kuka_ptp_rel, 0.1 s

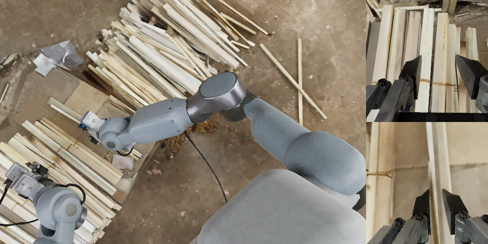R joints -8 85 -66 54 101 -21 39, 591 81 118, 47 15 -87, 29 -96 0, 16. L joints 40 -35 9 -117 -97 22 -71, 536 303 374, 69 21 -69, 30 -95 1, 41. Camera 117 66 1437, 21 -18 -96, -65 -76 0

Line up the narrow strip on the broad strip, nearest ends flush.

R: PTP_REL {A1 -0.20, A2 0.28, A3 -0.15, A4 -0.70, A5 -0.20, A6 0.14, A7 -0.47}
R: GRIP(16.6)
L: GRIP(41.2)
